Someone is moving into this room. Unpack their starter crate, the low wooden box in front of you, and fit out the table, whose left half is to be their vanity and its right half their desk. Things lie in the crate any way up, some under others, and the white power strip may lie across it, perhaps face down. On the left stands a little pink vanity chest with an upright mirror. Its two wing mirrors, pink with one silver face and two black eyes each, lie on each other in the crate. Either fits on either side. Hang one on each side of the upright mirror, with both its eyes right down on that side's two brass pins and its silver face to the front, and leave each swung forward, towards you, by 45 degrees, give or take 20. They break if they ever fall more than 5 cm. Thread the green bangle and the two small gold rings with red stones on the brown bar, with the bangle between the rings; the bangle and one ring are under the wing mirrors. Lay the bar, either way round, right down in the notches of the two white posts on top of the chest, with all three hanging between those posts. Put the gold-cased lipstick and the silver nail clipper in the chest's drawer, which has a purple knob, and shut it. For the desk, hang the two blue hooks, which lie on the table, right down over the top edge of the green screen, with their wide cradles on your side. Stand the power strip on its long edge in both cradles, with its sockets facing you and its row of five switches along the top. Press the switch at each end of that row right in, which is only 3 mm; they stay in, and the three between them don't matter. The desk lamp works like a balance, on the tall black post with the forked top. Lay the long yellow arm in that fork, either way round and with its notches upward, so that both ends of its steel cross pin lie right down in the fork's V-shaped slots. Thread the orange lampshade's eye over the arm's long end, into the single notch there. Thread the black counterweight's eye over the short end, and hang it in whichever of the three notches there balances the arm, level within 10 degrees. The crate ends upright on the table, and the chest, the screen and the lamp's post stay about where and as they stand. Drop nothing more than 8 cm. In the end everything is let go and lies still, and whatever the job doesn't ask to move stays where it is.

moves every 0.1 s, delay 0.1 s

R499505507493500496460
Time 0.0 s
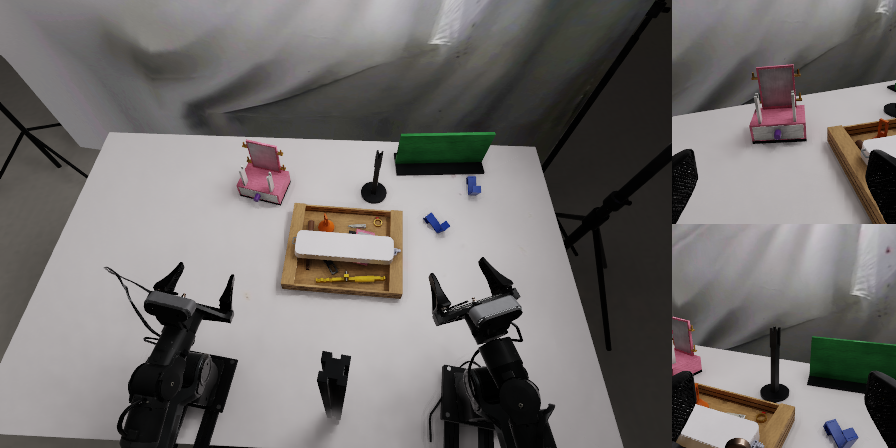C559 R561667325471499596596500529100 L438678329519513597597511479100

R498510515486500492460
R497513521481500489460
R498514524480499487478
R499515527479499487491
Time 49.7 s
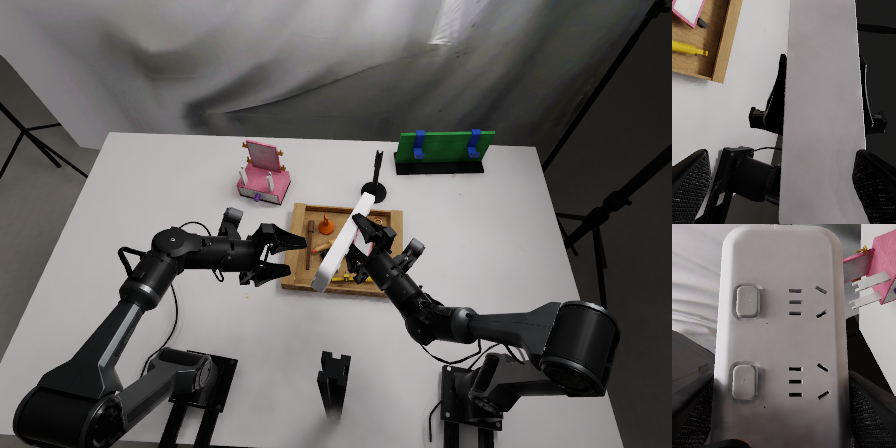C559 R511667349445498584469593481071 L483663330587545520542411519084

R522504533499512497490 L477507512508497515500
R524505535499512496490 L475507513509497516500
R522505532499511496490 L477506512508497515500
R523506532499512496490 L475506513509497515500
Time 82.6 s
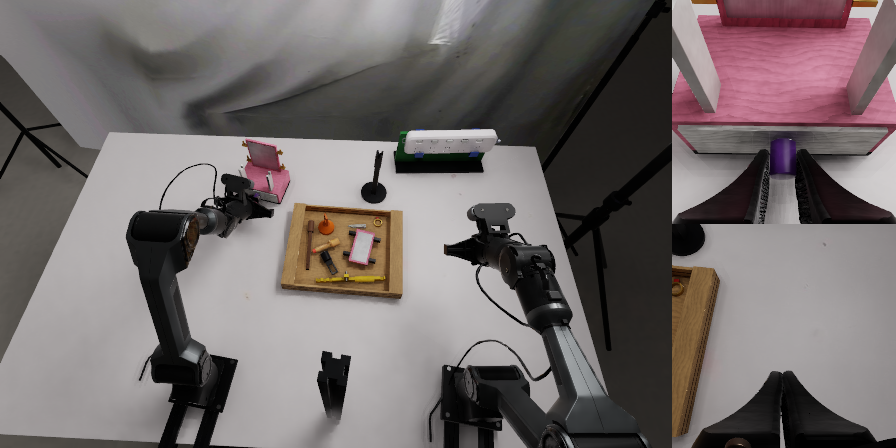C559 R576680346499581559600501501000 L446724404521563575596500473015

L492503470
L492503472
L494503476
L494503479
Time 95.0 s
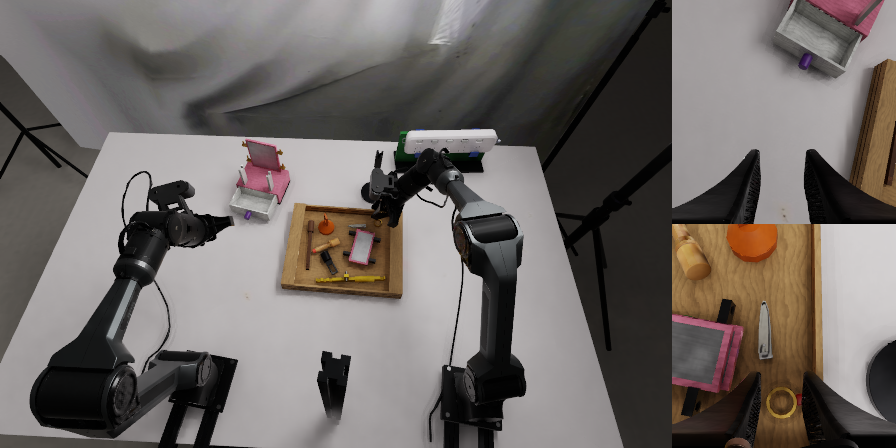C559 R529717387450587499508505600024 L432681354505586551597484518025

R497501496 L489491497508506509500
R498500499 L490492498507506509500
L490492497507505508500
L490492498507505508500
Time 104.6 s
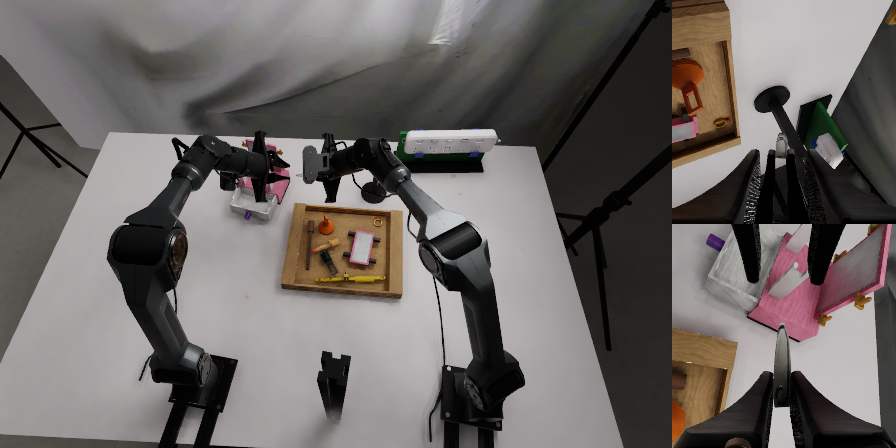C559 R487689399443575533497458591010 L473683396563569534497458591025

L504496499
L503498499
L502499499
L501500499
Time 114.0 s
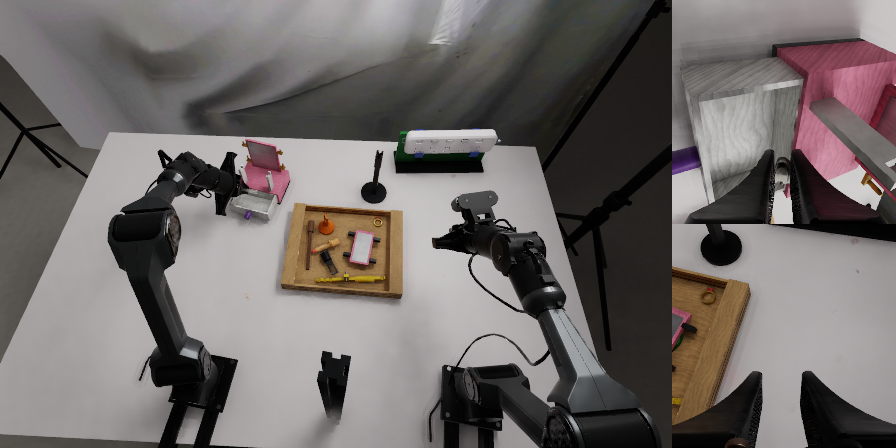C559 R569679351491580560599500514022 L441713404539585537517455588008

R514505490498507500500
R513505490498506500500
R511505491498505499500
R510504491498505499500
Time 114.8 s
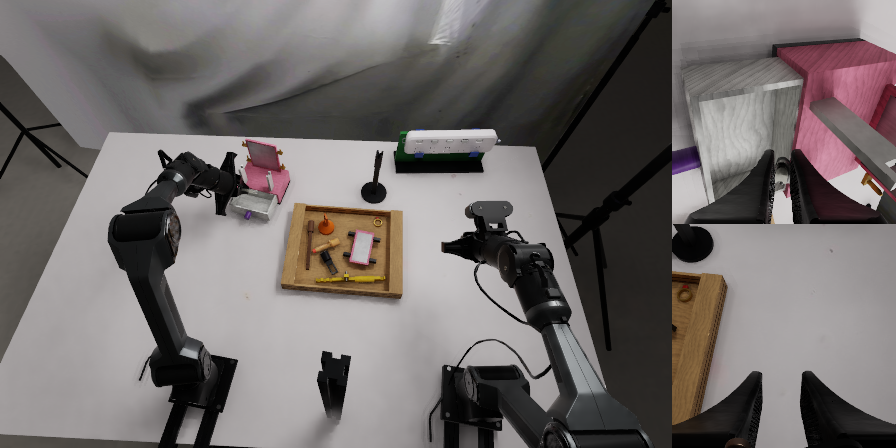C559 R575680347497580560600503501022 L441713404539585537517455588008

R504502496
R502502496
R502502496
R502502497
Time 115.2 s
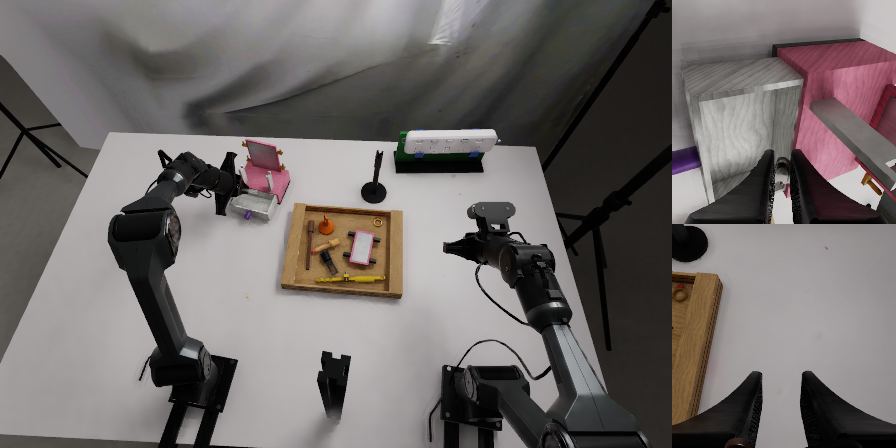C559 R576680346498580559600503500022 L441713404539585537517455588008

R501502497
R501502498
hold
hold
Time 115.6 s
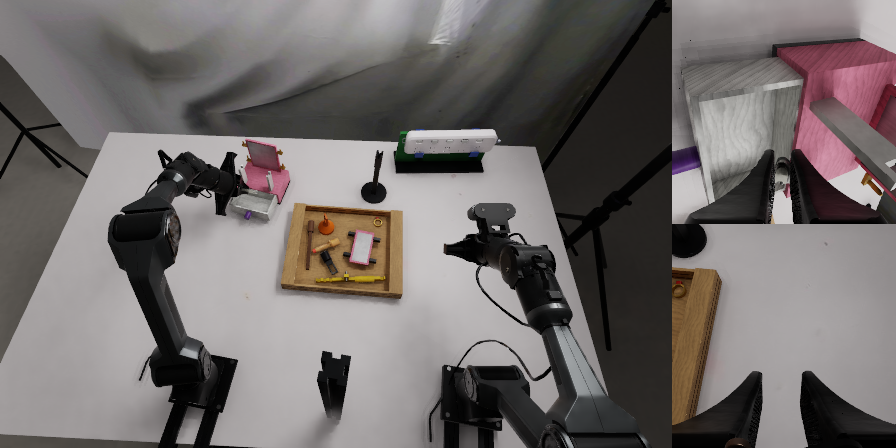C559 R576681346498581559600502500022 L441713404539585537517455588008

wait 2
L499507501
L499515502
L498520502
L498522502
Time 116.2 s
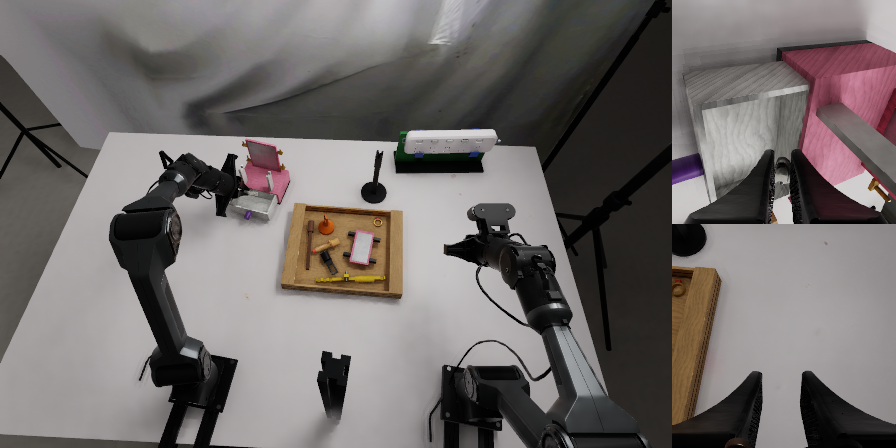C559 R576681346498581559600502500022 L441716404539585536518455588008

L499523501
L500524500
L500517499
L500510499
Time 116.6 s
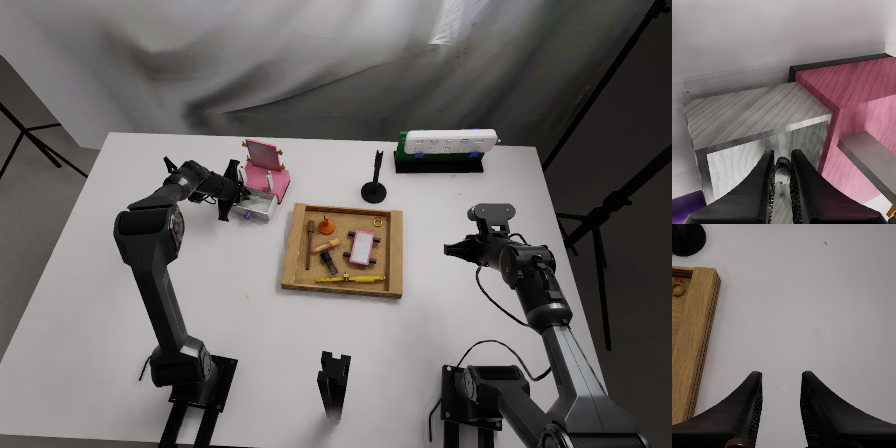C559 R576681346498581558600502500022 L440722405539585536518455587008

L500504499500499500514
L500502499500499500509
L500502498500499500505
L500503498
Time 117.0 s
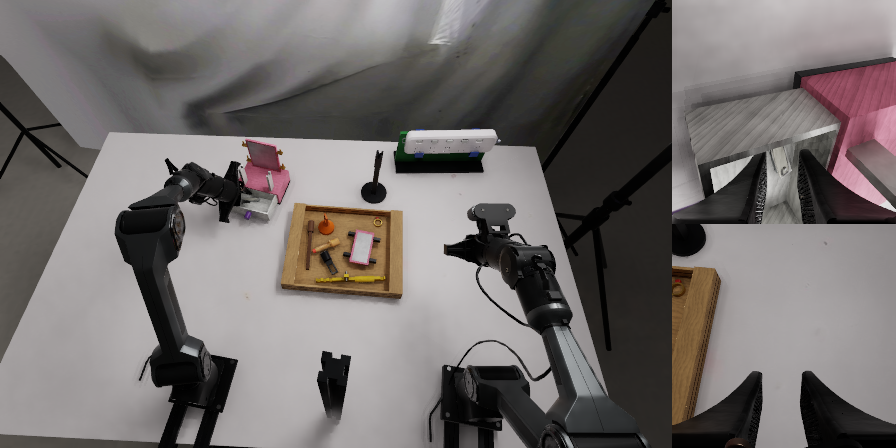C559 R576681346498581558600502500022 L440724405538585536518454587017

L500502498
hold
hold
hold
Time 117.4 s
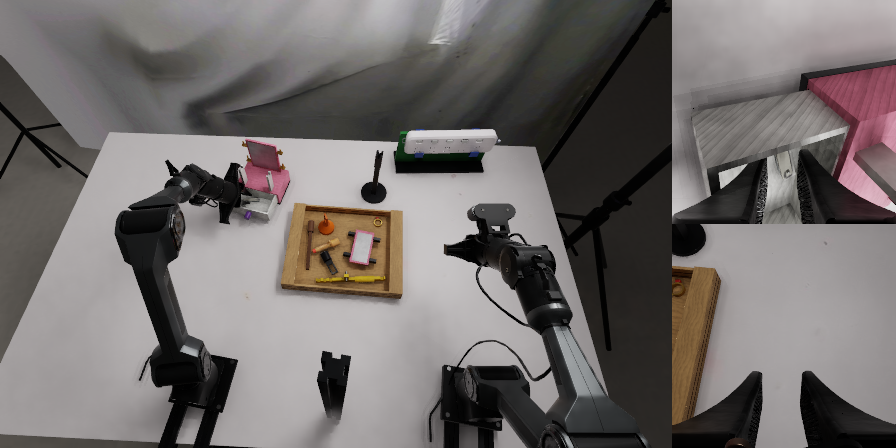C559 R576681346498581558600502500022 L440724404538585536517455587017

L497487497
L494474493
L491464490
L490461487
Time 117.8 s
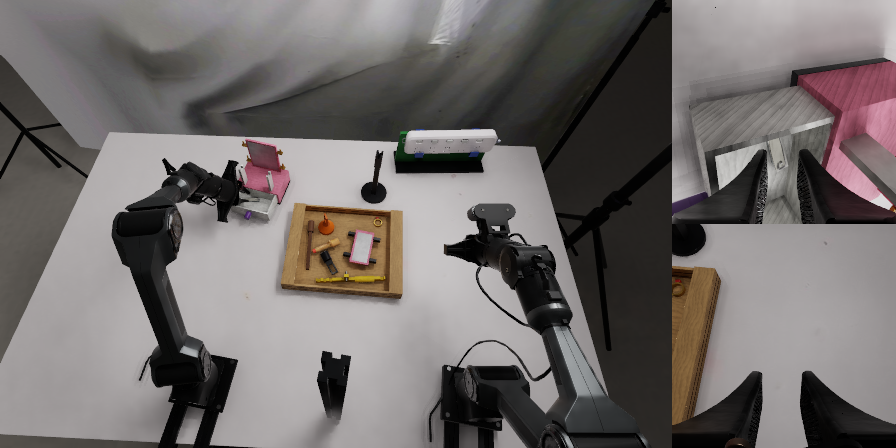C559 R576681346498581558600502500022 L439720404538584538517453587017

L494475489
L498488493
L500497496
L500499497
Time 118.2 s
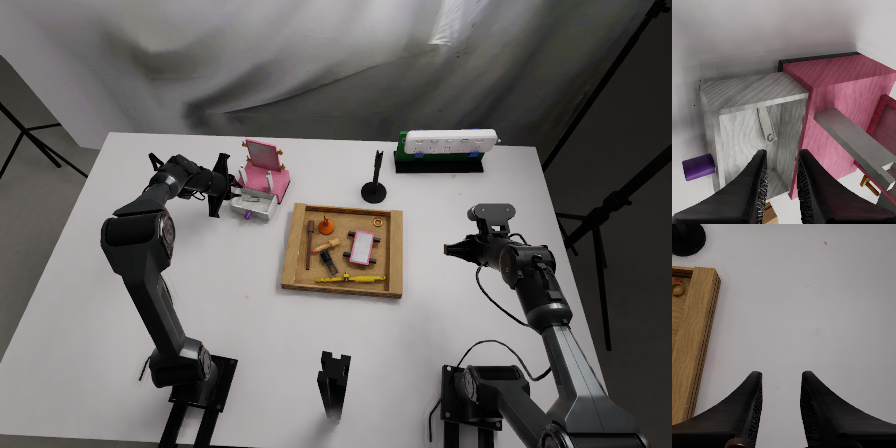C559 R576681346498581558600502500022 L437712402538584539516453587017

L500499497
L500499497
L500499498
hold
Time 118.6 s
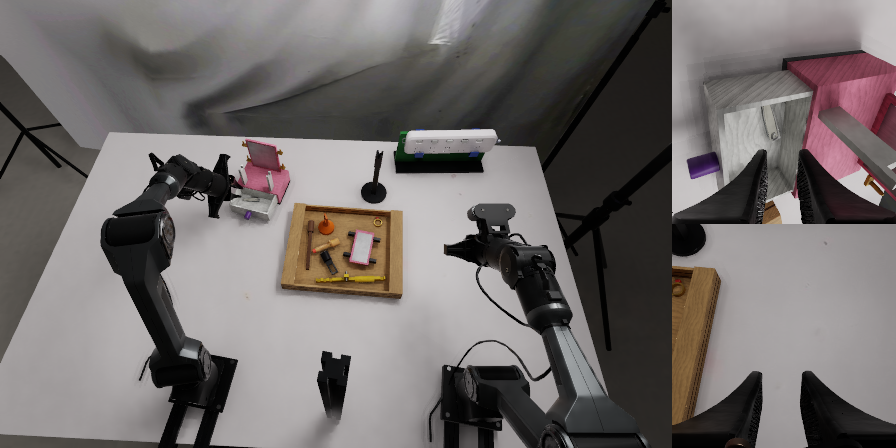C559 R576681346498581558600502500022 L437712402538585537517454587017

L500498500
L500498501
L500498501
hold
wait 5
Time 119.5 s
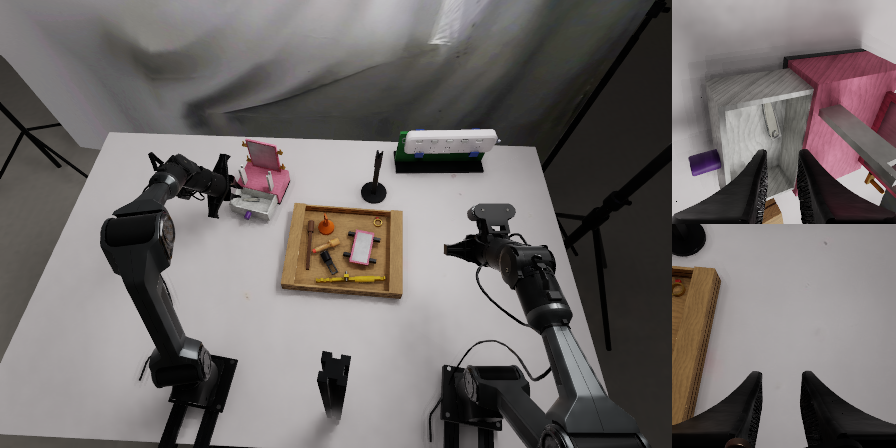C559 R576681346498581558600502500022 L437712402538585537517454587017

L514499494497497497519
L527499487495494495519
L538500480493493493510
L532503482494494494500
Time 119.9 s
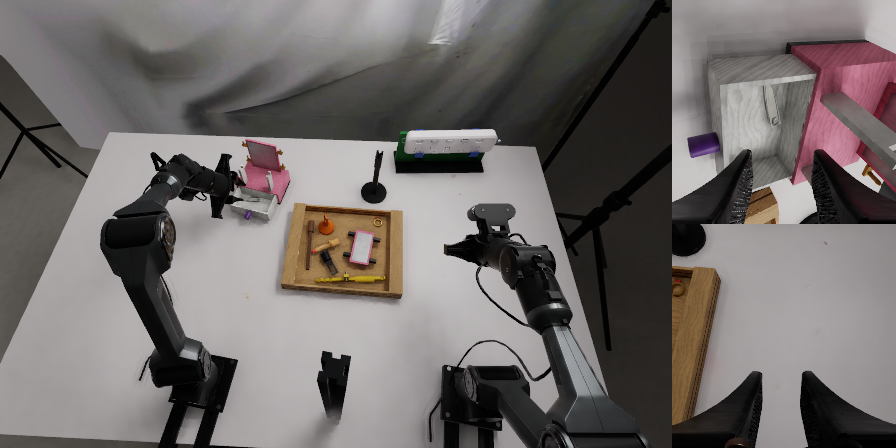C559 R576681346498581558600502500022 L441710399539585536513456589035

L532505484494493494500
L533505483493491493500
L539505480492490492500
L530505485494492494500
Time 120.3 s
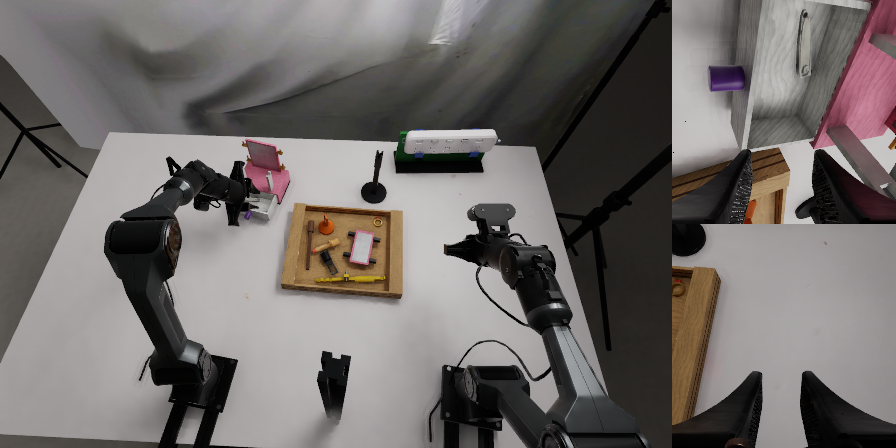C559 R576681346498581558600502500022 L451711393542585532505463593035

L530505485494492494500
L532506483494491494500
L539508479492490493500
L530507484494492494500
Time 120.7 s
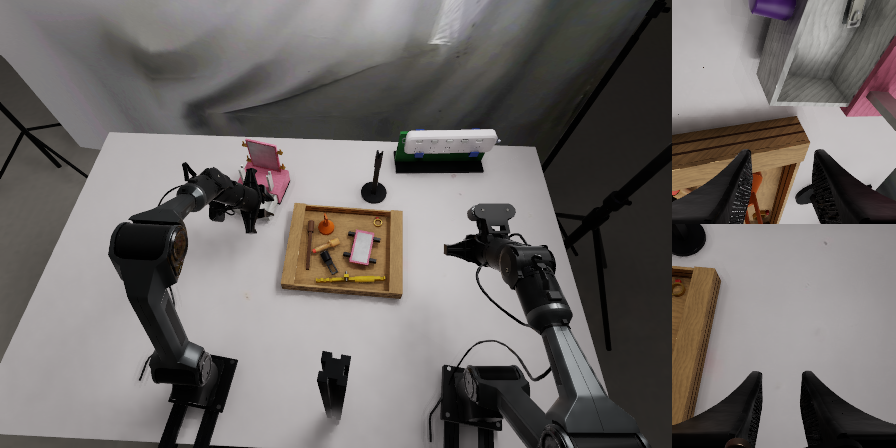C559 R576681346498581558600502500022 L462711387544585530495469595035

L530507484494492494500
L532507482493491494500
L537508479492489493500
L529507483493492495500
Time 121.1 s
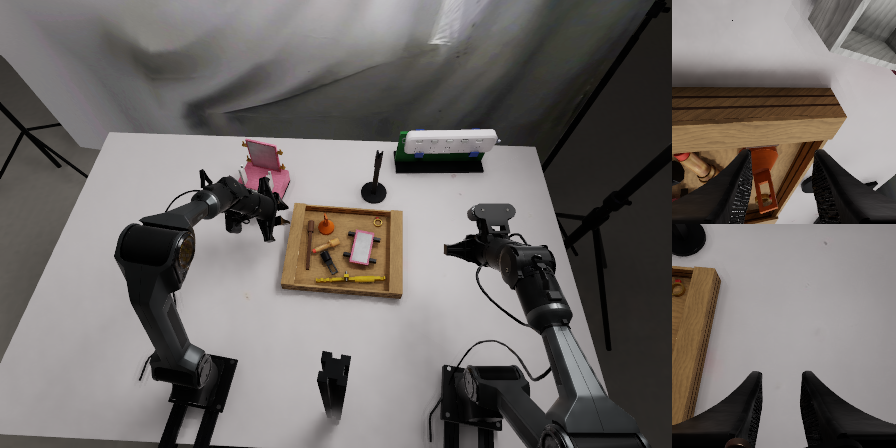C559 R576681346498581558600502500022 L472712381547584527486477596035

L528507483493491494500
L530507482492490494500
L533508481492489494500
L529508483492491495500
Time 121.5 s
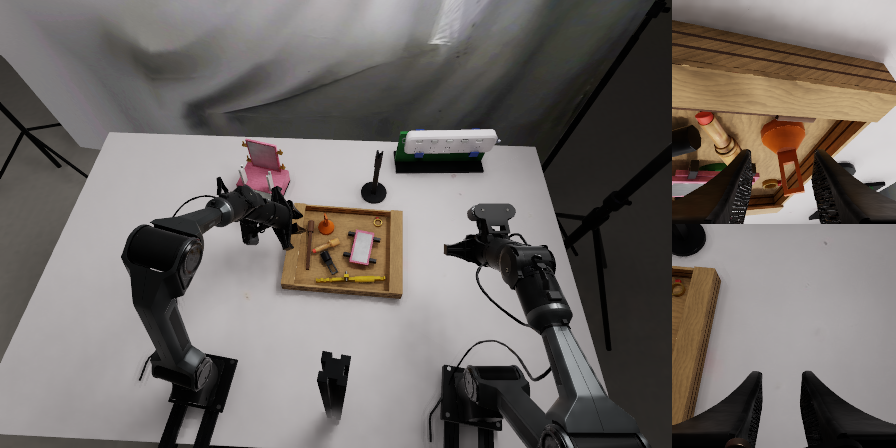C559 R576681346498581558600502500022 L482713376550583525476485596035

L523509487493492496500
L518510490494492496500
L516511491494492497500
L513513492494493498500
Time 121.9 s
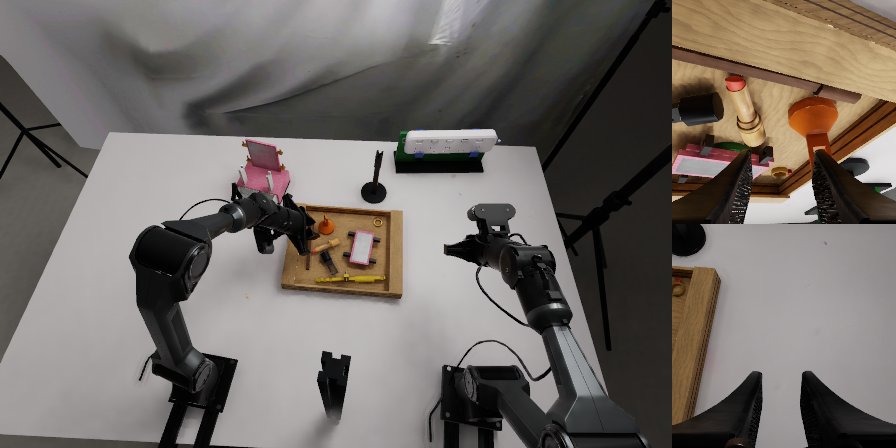C559 R576681346498581558600502500022 L490714372552582524469492595035

L511514493494494499500
L508513493495495499500
L508512494496495499500
L508512494496496499500
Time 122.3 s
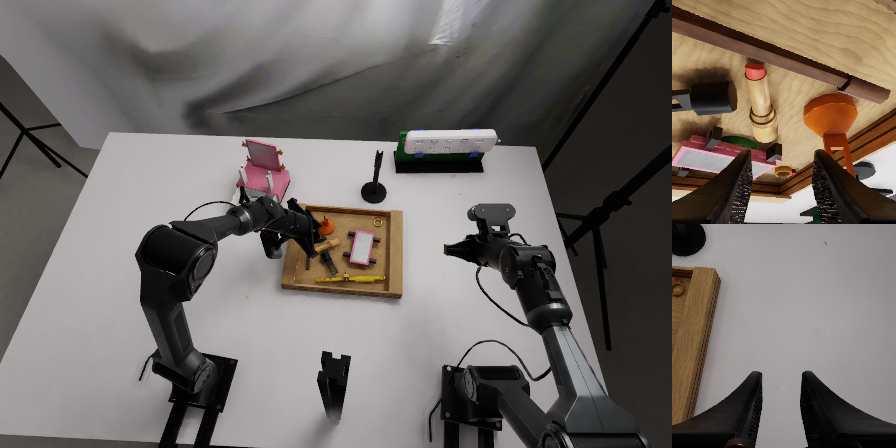C559 R576681346498581558600502500022 L494715371553582524464496593035

L507513493495496499500
L505512494495496500500
L502511495496497500500
L501510496498498501500
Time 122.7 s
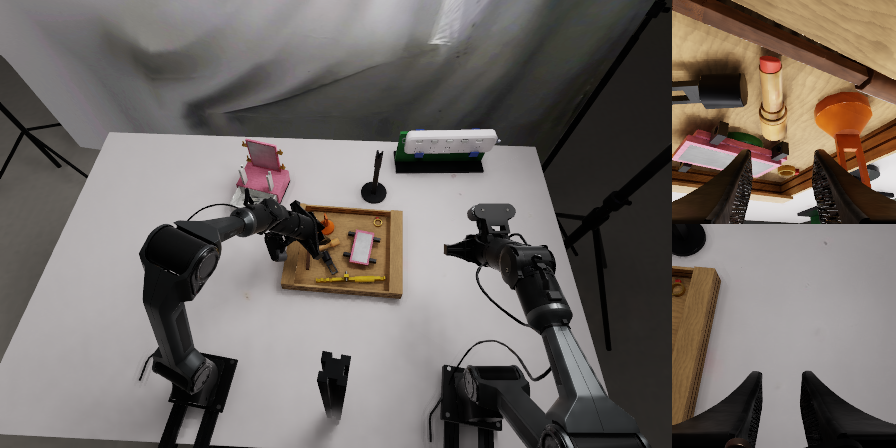C559 R576681346498581558600502500022 L496716369553581523461500592035

L499509497
L499509497
L499509496
L499508496
